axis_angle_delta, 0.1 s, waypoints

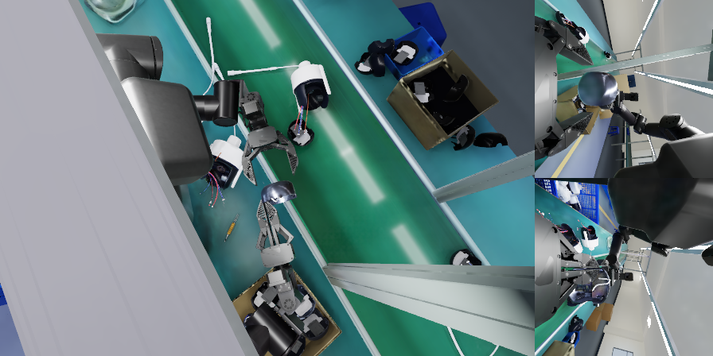R 211 -83 382, 0 100 -1, 98 0 18, 3. L 256 -37 373, -1 -100 0, -99 1 -17, 103. Camera 183 -213 1206, 6 23 -97, 97 -26 0

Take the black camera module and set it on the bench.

right position: 0.0 -0.1 -0.1; rotation: -0.95 0.33 0.01 0.6; gripper: 0.0
left position: -0.1 -1.8 0.4; rotation: -0.80 -0.42 -0.42 0.2
